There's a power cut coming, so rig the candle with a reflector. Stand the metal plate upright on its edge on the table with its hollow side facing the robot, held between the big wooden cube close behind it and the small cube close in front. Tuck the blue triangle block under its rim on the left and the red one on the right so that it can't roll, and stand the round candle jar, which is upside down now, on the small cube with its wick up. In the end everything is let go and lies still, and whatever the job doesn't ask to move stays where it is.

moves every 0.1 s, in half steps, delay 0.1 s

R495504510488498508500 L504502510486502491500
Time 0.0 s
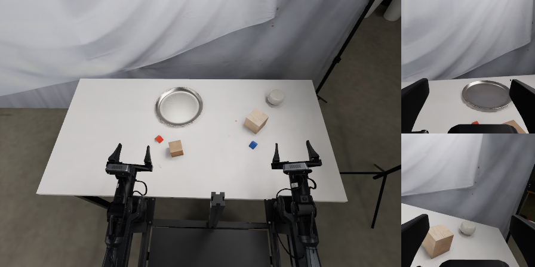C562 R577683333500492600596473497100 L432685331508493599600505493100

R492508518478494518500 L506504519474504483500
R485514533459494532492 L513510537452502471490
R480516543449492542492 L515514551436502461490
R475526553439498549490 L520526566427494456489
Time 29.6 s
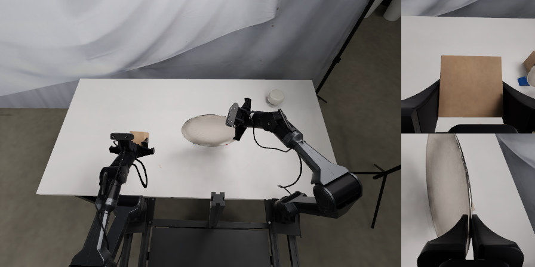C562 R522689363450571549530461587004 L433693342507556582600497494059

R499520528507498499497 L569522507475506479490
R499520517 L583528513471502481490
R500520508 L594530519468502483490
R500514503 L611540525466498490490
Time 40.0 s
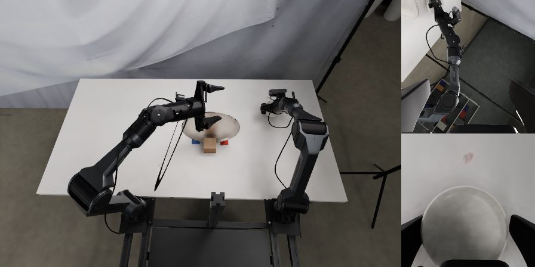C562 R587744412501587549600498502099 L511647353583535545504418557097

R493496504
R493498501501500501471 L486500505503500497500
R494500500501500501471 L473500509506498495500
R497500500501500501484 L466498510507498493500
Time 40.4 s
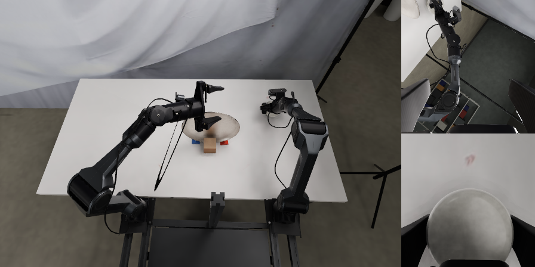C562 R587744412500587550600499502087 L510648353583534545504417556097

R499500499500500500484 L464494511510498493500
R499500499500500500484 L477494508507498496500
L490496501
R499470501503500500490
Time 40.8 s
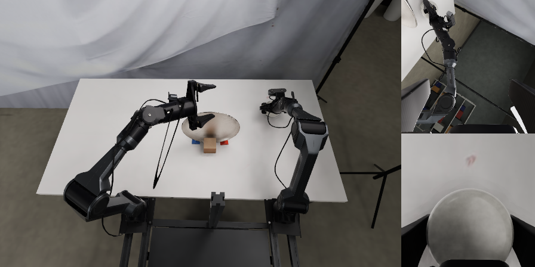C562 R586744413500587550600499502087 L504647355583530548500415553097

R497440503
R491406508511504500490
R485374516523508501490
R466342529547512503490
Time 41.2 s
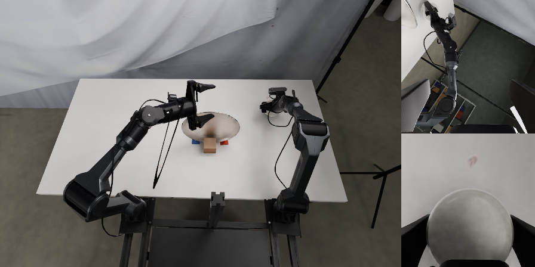C562 R585736412500586551600500500087 L504647355583529548500415553097

R448328529561514506490
R426324523569508515490
R412322517571502524490
R402326498570494531490
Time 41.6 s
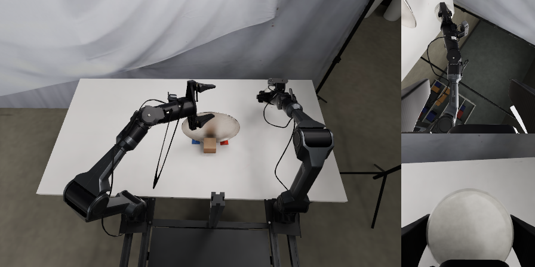C562 R574713415499566575600507496087 L504647355583529548500415552097

R397328486568490538490
R394336468561484545490
R387338455556476546490
R383346436551468546490
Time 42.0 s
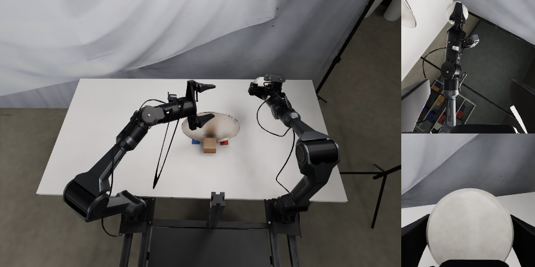C562 R557691411483539591596528506087 L504647355583529548500415552097

R382352424548464548490
R387362408542460548490
R391368397536456548490
R395378382531452548490
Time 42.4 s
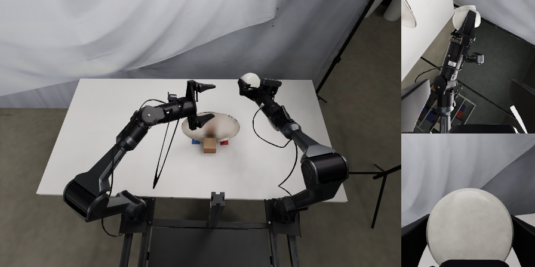C562 R538673398459513590582549530087 L504647355583529548500415552097

R400386372528448548490
R409398364522446545490
R416408360518444543490
R436424379513454534490
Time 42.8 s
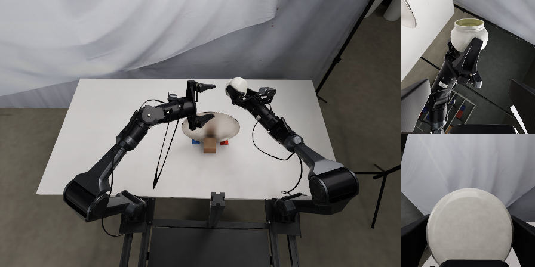C562 R523660377435492576556562554087 L504647355583529548500415552097

R453436399512462527490
R475454438509476516490
R490466468507488510490
R498472486505494506490
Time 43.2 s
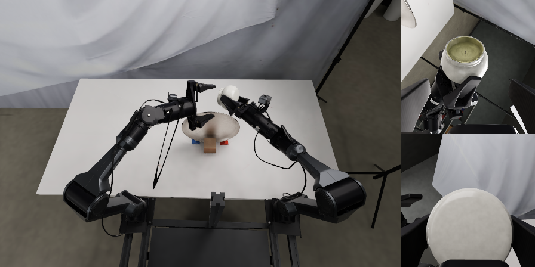C562 R516655366426484565540566563087 L504647355583529548500415552097

R502476490507498504490
R502476490507498504490
R500474492508498503490
R502476493508498503490
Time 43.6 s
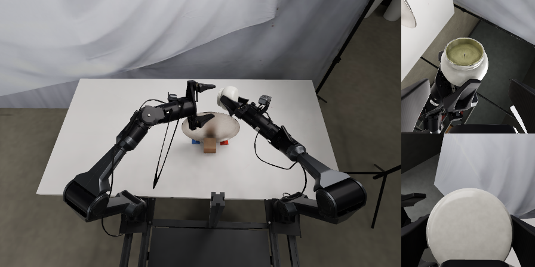C562 R516654365425483564539567563088 L504647355583529548500415552097

R502482496506498503490
R501488499
R501492501
R503494503
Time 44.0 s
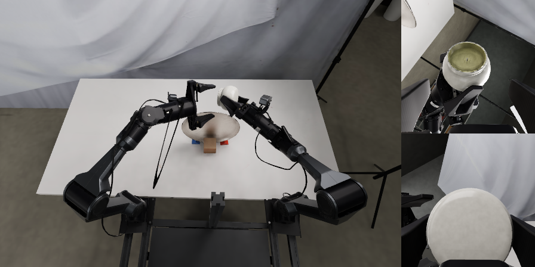C562 R516653364425481563538566565087 L504647355583529548500415552097

R503496503
hold
hold
hold
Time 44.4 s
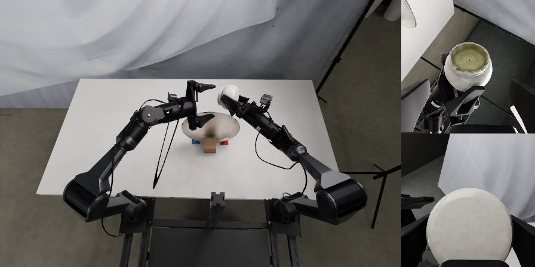C562 R516652364425480563538565565088 L504647355583529548500415552097

hold
L522504512
L546510523
L565516538
L573520547
L569520545
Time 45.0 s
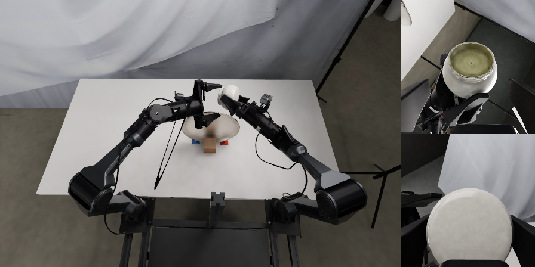C562 R516652364425480563538565565088 L512650359583530547501415553097

L565516541
L541508527
L523500516
L511496509
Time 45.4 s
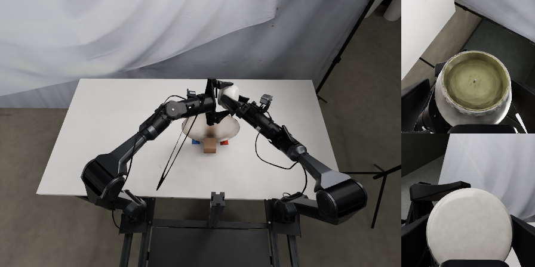C562 R516652364425480563538565565088 L519653363583530547501415553097

L507494507
L505496506503498500473
L505496506503500500473
L506500503500500500484
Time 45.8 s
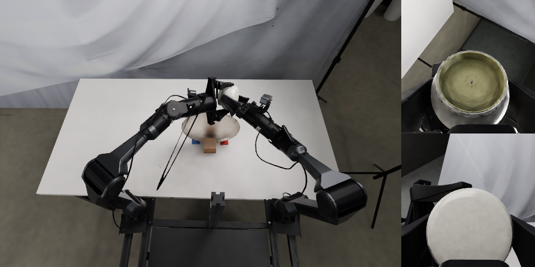C562 R516652364425480563538565566088 L520652363583529548500415552087

L504500504500500500484
L503502503500500500484
hold
hold
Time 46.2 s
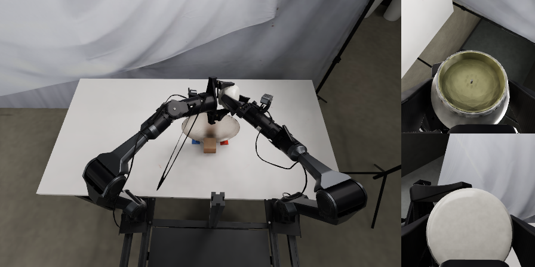C562 R517652365425480563538565565088 L520652364583529548500415552087

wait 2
R499502501499500499514
R499504501499500499513
R499504501499502499509
R499508501 L499494499
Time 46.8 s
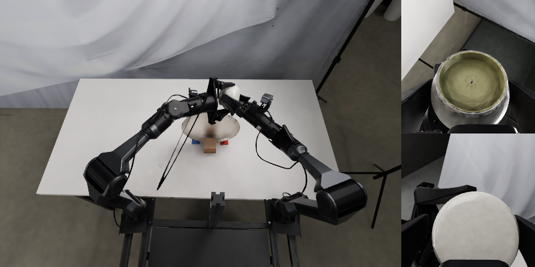C562 R517651365425480563538566565099 L521653364583530547501415552087

R520510487 L497494497
R542514472 L497494497
R570524454502506493500 L497494500
R587538447502510490500 L493494504
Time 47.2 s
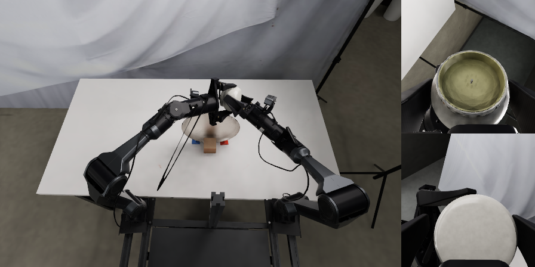C562 R523650361427478564538565566100 L522653362584530545502415553087

R596546477502532479500 L490514498515496508490
R599556512501552469500 L492532486526498517490
R609566541496568457500 L487560466546500531490
R621574554490576452500 L485572449557504540490
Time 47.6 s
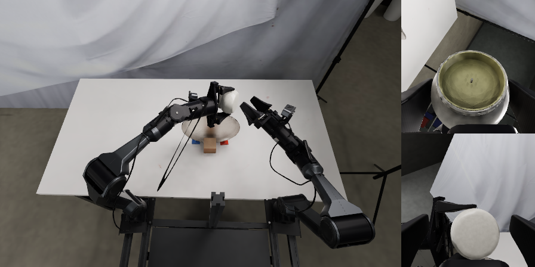C562 R535650357436478573553556564100 L520660363580533550508412547087

R630588546481576450500 L479582445563508550490
R635598533472576447500 L475588452566508556490
R634616509460568445500 L473590465563510559490
R631632491450562443500 L473588471560510562490
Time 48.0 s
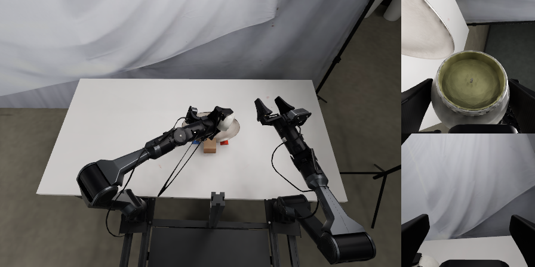C562 R557658363470495595588537529100 L516681353571541557541410515087

R613650463438548443500 L474580478556512560490
R603664443431538441500 L477576484550512560490
R578666425426522446500 L479578489545512560490
R553664413422508452500 L482584489542514562490
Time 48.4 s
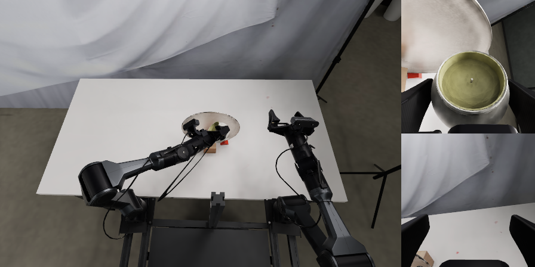C562 R572672357494522597598518502100 L512694350562546564566425491087

R523642416430494466500 L482584489540516564490
R508620424443490477500 L482582489539516565490
R505586449459492486500 L481576491537518564490
R505564470472496490500 L479570492537518564490
